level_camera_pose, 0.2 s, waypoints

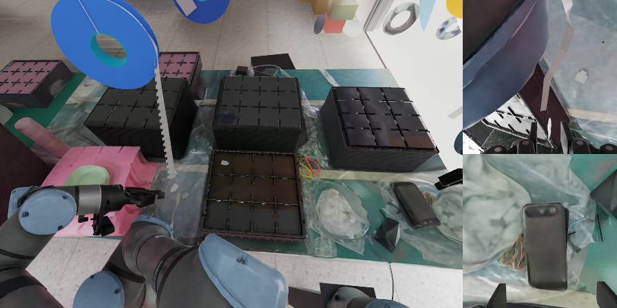R 645 582 234, 0 100 0, -100 0 -7, 87. L -269 596 228, 66 68 32, -73 48 49, 27. Camera 764, -4 84 54, 100 5 0
R661646308500600500400500493087 L433649307566568532427548549027

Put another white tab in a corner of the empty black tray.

R661646308500600500400500493088 L433651308569565532430550550027
